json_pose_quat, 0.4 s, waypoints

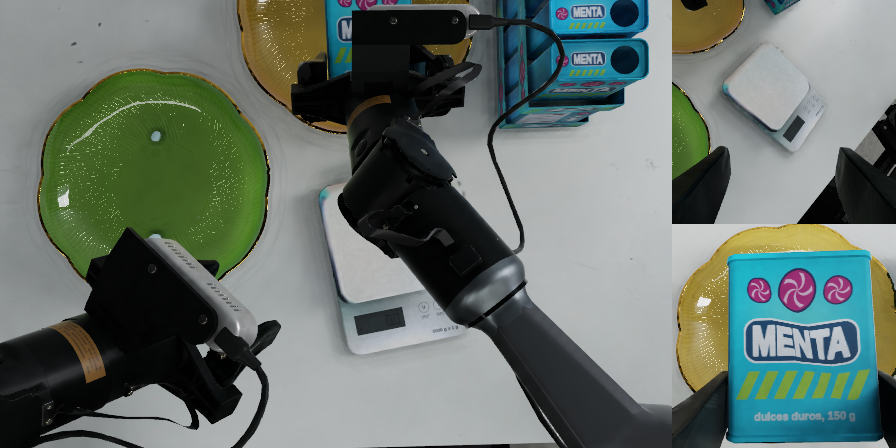R 438 -51 131, 57 4 -82, 1 -100 -4, 80. L 233 63 260, 16 -59 -79, -64 -68 37, 63. Camera 288 -29 805, 0 2 -100, -4 -100 -2
{"right": {"position": [0.438, -0.051, 0.131], "rotation": [0.020, -0.955, 0.001, -0.296], "gripper": 0.080}, "left": {"position": [0.233, 0.063, 0.260], "rotation": [0.266, 0.898, -0.302, 0.179], "gripper": 0.063}}

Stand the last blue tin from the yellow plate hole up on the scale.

{"right": {"position": [0.355, -0.060, 0.240], "rotation": [0.121, -0.893, -0.210, -0.380], "gripper": 0.074}, "left": {"position": [0.247, 0.049, 0.288], "rotation": [0.404, 0.875, -0.192, 0.186], "gripper": 0.065}}
